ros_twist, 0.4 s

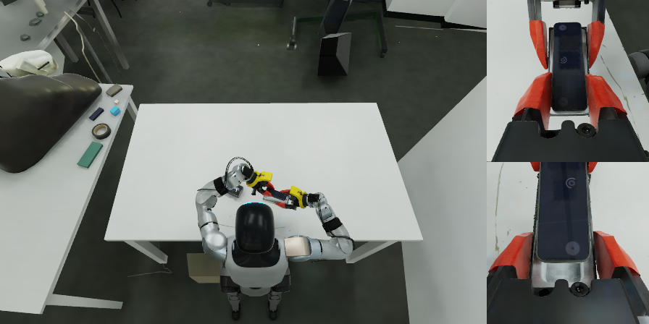R 231 -108 120, 25 82 -51, 96 -29 1, 47. L 243 -71 167, -22 -72 -66, -96 28 2, 27. Camera -195 36 1154, 51 1 -86, 0 -100 -1

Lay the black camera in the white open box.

right_twist: {linear: {x: 0.000, y: 0.000, z: 0.000}, angular: {x: 0.00, y: 0.00, z: 0.00}}
right_gripper: {position: 0.043}
left_twist: {linear: {x: -0.003, y: -0.002, z: -0.010}, angular: {x: 0.00, y: 0.00, z: -0.01}}
left_gripper: {position: 0.022}
